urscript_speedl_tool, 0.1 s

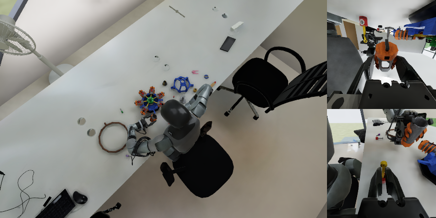R 43 1180 279, -77 33 -55, -58 1 82, 6. L -78 1136 293, 86 15 49, -49 0 87, 44. Camera 1235, -1 95 30, 100 1 0

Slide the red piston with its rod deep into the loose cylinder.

speedl(in_tool([0.120, 0.007, -0.047, -0.01, 0.00, -0.04]), a=5) # right
rq_move(255) # right
speedl(in_tool([0.004, 0.004, -0.001, 0.00, 0.00, 0.00]), a=5) # left
rq_move(255) # left
